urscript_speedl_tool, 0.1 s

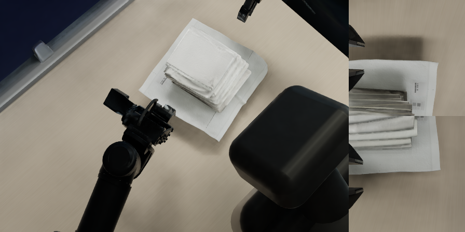R 210 1037 593, -23 92 -33, 52 40 76, 34. L -21 1038 271, 22 92 32, 52 -39 76, 34. Camera 1209, 0 97 26, 100 0 0

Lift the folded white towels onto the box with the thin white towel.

speedl(in_tool([0.005, -0.002, 0.001, 0.00, 0.00, 0.00]), a=5) # right
rq_move(171) # right
speedl(in_tool([0.000, 0.000, 0.000, 0.00, 0.00, 0.00]), a=5) # left
rq_move(172) # left
